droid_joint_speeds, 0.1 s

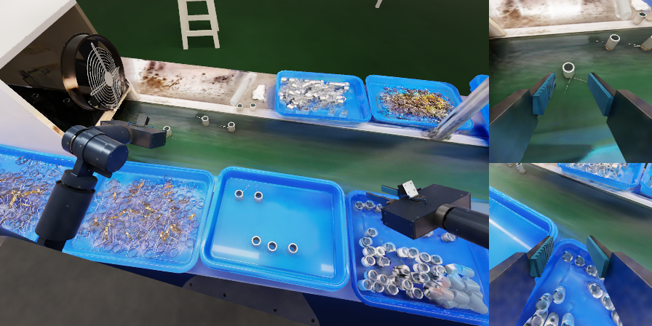R joints 132 -43 17 122 25 -54 -138, 497 -265 110, 56 43 -71, 61 -80 0, 43. L joints -86 -90 105 -123 10 75 -11, 577 428 65, 71 -2 -70, -3 -100 0, 42. Torso joints 546. Base. Head 14 57. Camera 152 21 675, 52 12 -85, 25 -97 1

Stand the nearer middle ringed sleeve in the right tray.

[0.00, 0.00, 0.00, 0.00, 0.00, 0.00, 0.00, 0.53, -0.01, 0.00, -0.01, 0.06, 0.00, -0.03, 0.00, 0.54, 0.000, 0.000, 0.000, 0.00, 0.00, 0.00]
